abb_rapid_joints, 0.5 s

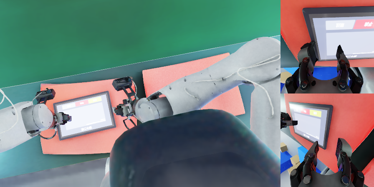R joints -168 76 143 -116 79 26 -23, 278 97 85, 22 55 -80, 19 -83 -52, 47. L joints 136 43 -93 -116 -50 16 -17, 276 341 46, 0 -6 -100, 3 -100 6, 51. Camera 188 27 958, 15 -3 -99, -19 -98 0
T_ROB_R: MoveAbsJ [-168.1,75.8,143.2,-116.5,79.4,26.5,-23.3], vmax, fine, tool0;
T_ROB_R: g_MoveTo 47.0;
T_ROB_L: MoveAbsJ [135.6,43.1,-92.8,-116.4,-49.7,15.7,-17.2], vmax, fine, tool0;
T_ROB_L: g_MoveTo 51.0;

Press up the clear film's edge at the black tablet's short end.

T_ROB_R: MoveAbsJ [-166.0,85.2,139.0,-111.2,85.7,20.0,-25.2], vmax, fine, tool0;
T_ROB_R: g_MoveTo 45.7;
T_ROB_L: MoveAbsJ [135.7,43.0,-92.8,-116.3,-49.6,15.5,-17.2], vmax, fine, tool0;
T_ROB_L: g_MoveTo 51.6;
